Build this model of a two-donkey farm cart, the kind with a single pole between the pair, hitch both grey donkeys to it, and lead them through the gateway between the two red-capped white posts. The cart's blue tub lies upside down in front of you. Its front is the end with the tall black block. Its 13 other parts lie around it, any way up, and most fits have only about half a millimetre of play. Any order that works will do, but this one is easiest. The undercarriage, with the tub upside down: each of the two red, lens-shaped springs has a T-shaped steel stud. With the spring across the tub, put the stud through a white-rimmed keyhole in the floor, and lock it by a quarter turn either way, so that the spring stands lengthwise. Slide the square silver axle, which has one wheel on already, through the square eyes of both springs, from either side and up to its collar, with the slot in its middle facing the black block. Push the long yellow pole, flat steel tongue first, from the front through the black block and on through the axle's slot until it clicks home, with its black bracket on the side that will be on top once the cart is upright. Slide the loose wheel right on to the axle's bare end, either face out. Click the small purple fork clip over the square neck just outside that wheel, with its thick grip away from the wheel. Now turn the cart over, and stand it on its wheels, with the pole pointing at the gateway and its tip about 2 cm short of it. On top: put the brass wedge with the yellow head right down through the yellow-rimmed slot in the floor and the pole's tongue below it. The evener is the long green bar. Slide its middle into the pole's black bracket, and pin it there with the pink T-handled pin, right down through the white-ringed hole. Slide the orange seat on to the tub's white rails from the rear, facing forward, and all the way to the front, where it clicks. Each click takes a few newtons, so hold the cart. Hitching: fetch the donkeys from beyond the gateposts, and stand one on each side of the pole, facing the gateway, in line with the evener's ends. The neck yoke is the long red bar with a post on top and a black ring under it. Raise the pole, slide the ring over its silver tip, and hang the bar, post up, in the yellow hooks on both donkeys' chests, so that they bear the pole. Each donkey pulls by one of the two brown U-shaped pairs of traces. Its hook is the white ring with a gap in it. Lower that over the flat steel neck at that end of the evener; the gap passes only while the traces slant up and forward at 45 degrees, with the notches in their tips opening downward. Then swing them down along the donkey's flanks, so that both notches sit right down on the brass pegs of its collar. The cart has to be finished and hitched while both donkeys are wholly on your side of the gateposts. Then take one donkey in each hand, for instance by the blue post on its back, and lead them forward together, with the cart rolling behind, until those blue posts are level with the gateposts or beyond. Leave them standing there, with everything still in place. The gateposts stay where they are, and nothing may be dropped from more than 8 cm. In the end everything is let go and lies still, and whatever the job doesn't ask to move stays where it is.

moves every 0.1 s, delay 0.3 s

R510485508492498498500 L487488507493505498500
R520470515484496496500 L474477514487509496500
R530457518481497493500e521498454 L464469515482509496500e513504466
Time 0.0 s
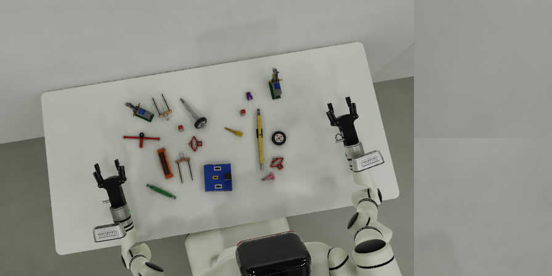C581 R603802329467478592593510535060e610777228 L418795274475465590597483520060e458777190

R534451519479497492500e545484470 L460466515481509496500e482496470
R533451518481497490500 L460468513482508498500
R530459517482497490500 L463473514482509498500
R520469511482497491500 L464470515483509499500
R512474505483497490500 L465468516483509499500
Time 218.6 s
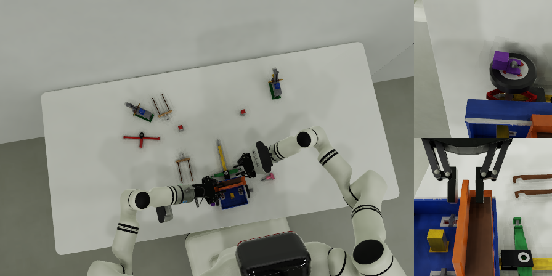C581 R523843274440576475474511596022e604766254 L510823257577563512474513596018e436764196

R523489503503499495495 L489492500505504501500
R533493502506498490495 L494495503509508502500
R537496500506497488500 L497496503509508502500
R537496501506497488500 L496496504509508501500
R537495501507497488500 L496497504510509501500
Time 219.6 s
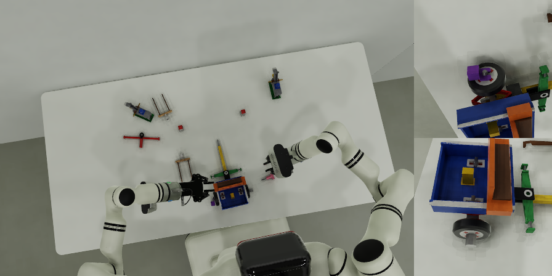C581 R550833276463592484471504596018e620757256 L501816259576564511495490599018e432760197

R508505491508494483500 L495494507514513502500
R509505491508494482500e472498517 L494495507514513502500
R504502495505496490500 L494494507514513502500
R499499500502497498500 L494495506513513502500
R500499502 L495495506513513502500
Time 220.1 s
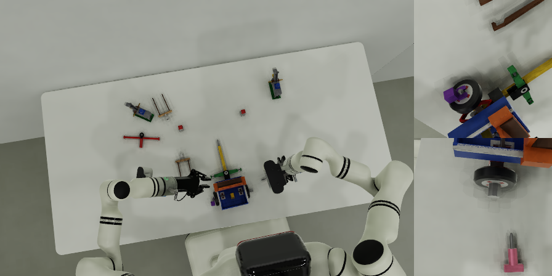C581 R561835273495600497466501594018e616755260 L498813262576565509519465592018e431758201

L495494507514513502500
L494494507514513501500
L494495507513513501500
L495495507513513502500
L495494507514513502500
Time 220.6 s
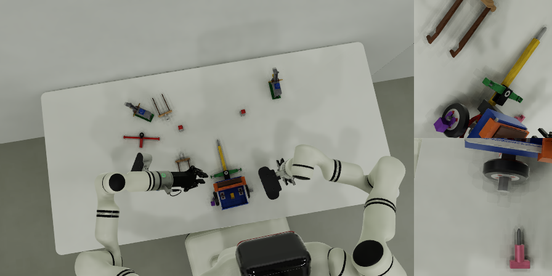C581 R561836272500600500463500593018e613754262 L494811265575565508541444572018e431756205

L495494506513512501500
L495495505511510501500
L497496505508508501500
L497497504508508501500
L496496505509510501500
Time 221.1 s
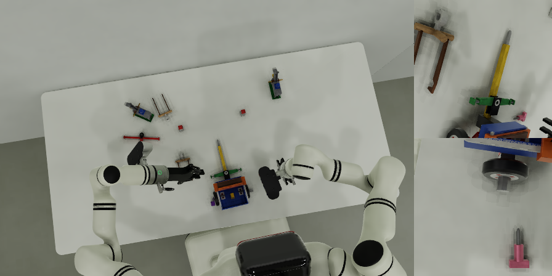C581 R561836272500600500463500593018e613754262 L492809268575566506557431545018e431753210

L496496505509509501500
L499496503505504500500
hold
hold
hold
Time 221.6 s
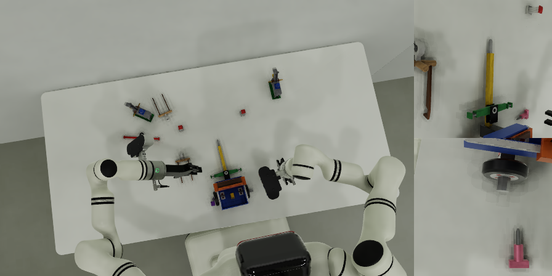C581 R561836272500600500463500593018e612754262 L490807270574567505564427525018e432751213

hold
R487506495
R475512490
R475511488
R479510491
R482511493
R483511492
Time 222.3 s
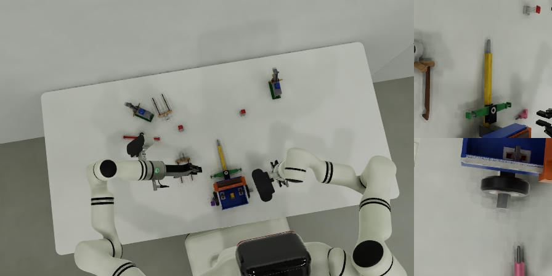C581 R557838270500600501463499593018e608756262 L490807270575566505563427525018e432751213

R488508494
R494509496
R498509498
R501509498
R500509498
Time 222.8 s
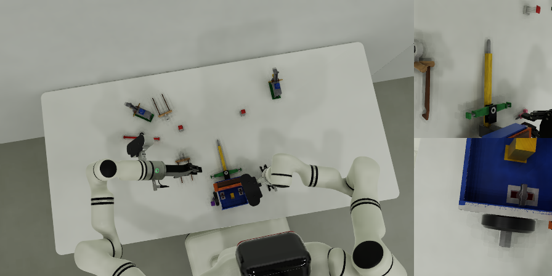C581 R548843267499600501463499593018e600760262 L490807270575566505563427525018e432751213

R501507498
R501506498
R501507498
R500506498499501499483
R500504498499501499483
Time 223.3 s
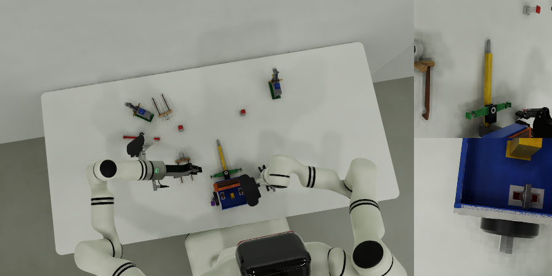C581 R547846267499600501463499593018e599761261 L490807270575566505563427525018e432751213

R500501498499500500492
hold
hold
hold
hold
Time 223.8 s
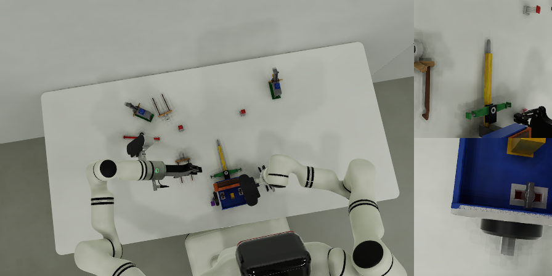C581 R547848267500600500463500593004e599761260 L490807270575566505563427525018e432751213

hold
R499486499500498500497 L502483498501504502507
R498471500500496501496 L505466496501507503507
R492471504501489504496 L511475494504512505500
R491480504501484505496 L514496490504516508500
R489485502501482506496 L509503492502511505500
R488487503501482506496 L505500499501504501500
R489488503501482506496
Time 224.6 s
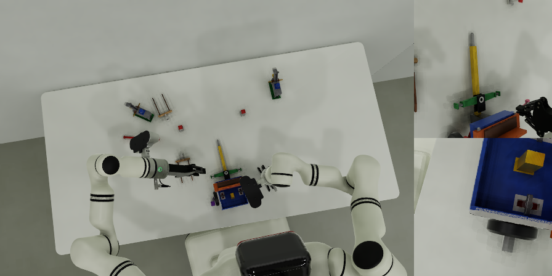C581 R546839266497600499453499588004e600758263 L493799267571570498570430515025e431747216

R489487503502483506496
R489487503502483506496
R488487503503482506496
R488488503503483506496
R488488502503483507496
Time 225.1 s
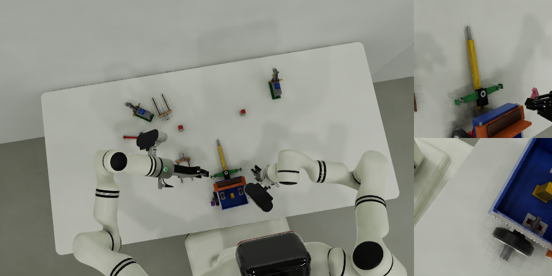C581 R540833267486599498427492568004e603754266 L494799266569572494572432510025e432746219

R489487503504483507496
R489487502504483506496e506487506
R489488502504483506496e505487506
R489488503505483506496
R489488502505483506496
